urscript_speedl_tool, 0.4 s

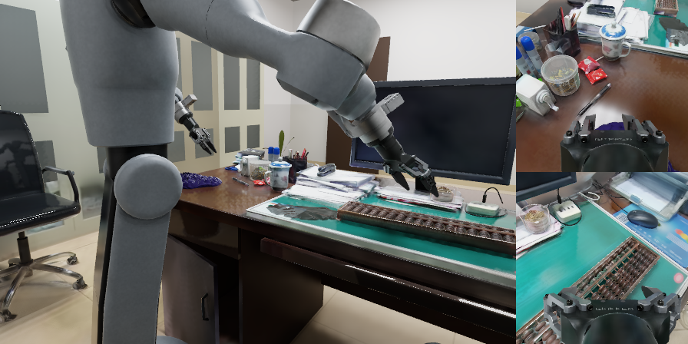R 401 209 739, 65 76 1, 15 -12 -98, 102. L -191 195 1318, 63 75 -22, -33 0 -94, 45. Camera 313, 0 21 98, 100 0 0

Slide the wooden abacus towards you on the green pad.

speedl(in_tool([-0.029, 0.043, -0.106, 0.62, 0.09, -0.37]), a=5) # right
rq_move(0) # right
speedl(in_tool([0.000, 0.000, 0.000, 0.00, 0.00, 0.00]), a=5) # left
rq_move(142) # left
